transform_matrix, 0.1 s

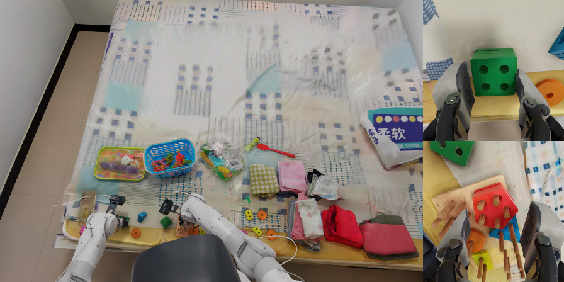R 389 70 59, 12 25 -96, 91 -42 0, 58. L 390 370 28, 27 -6 -96, -21 -98 0, 48. Camera 55 -38 1428, 47 -3 -88, -6 -100 0
right matrix: 0.408 0.905 0.118 0.389 0.869 -0.425 0.254 0.070 0.280 -0.001 -0.960 0.059; gripper: 0.058
left matrix: 0.940 -0.208 0.269 0.390 -0.199 -0.978 -0.062 0.370 0.276 0.004 -0.961 0.028; gripper: 0.048

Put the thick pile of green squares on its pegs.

right matrix: 0.407 0.906 0.118 0.389 0.869 -0.424 0.254 0.070 0.280 -0.001 -0.960 0.059; gripper: 0.063
left matrix: 0.940 -0.208 0.270 0.390 -0.199 -0.978 -0.062 0.370 0.277 0.004 -0.961 0.028; gripper: 0.041
